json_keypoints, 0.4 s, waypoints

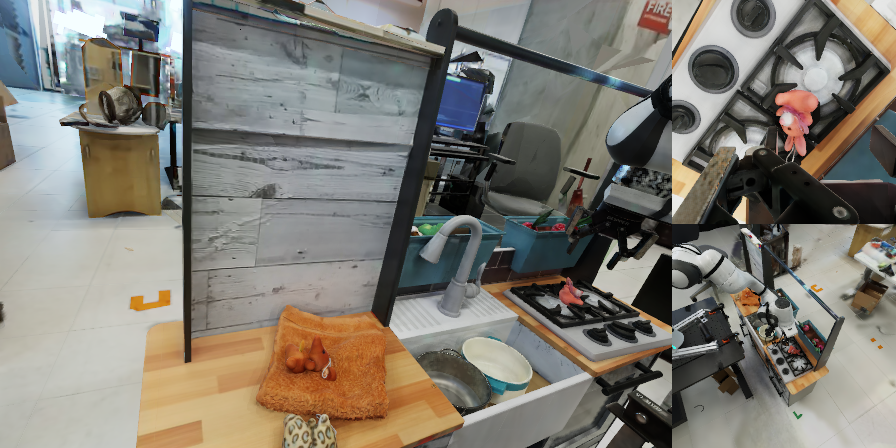R 640 -296 253, 13 -2 -99, 78 62 9, 75. Camera 270 496 497, 84 -40 -37, -36 -92 16
{"arm": {"points": [624.8, -293.8, 372.2, 603.0, -325.6, 249.0, 677.1, -266.3, 257.5]}}

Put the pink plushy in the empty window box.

{"arm": {"points": [633.3, -309.8, 350.5, 607.3, -343.4, 228.7, 683.3, -287.1, 233.8]}}
